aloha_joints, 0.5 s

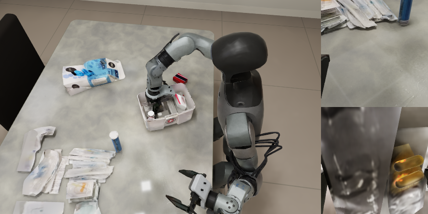R joints -118 -28 127 29 -34 -50 11, 304 -68 47, 5 3 -100, -44 90 1, 64. L joints 11 19 78 -42 -22 49 -82, 158 287 172, 91 -32 -27, -33 -94 -2, 82. Camera 162 513 908, 10 -56 -82, -98 -18 0
[0.191, 0.330, 1.370, -0.732, -0.381, 0.860, -1.428, 1.00, -2.064, -0.497, 2.219, 0.507, -0.596, -0.872, 0.188, 0.79]

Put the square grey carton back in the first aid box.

[0.191, 0.330, 1.370, -0.732, -0.381, 0.860, -1.428, 1.00, -2.311, -0.602, 2.210, 0.470, -0.502, -1.099, 0.207, 0.79]
